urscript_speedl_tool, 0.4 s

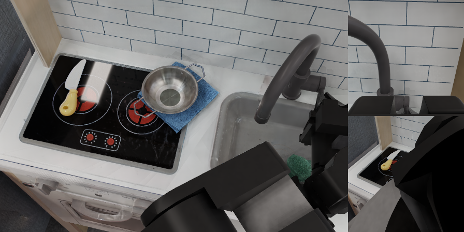R 248 545 328, 17 -3 99, 99 -3 -17, 6. Camera 597, 0 88 48, 100 0 0

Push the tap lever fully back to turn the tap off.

speedl(in_tool([0.030, 0.006, 0.031, 0.01, -0.52, 0.07]), a=5)
rq_move(252)
